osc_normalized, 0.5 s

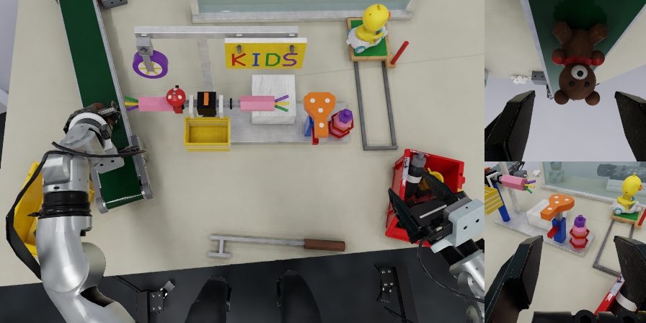R 276 -257 199, 88 44 -16, 44 -90 0, 59. L 446 286 126, 67 20 -71, -32 95 -4, 61. Camera 138 14 821, 28 0 -96, -2 -100 0

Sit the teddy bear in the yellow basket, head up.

[0.000, 0.000, 0.000, 0.000, 0.000, 0.000, -0.45, 0.048, 0.013, -0.053, 0.005, 0.003, -0.002, 0.42]
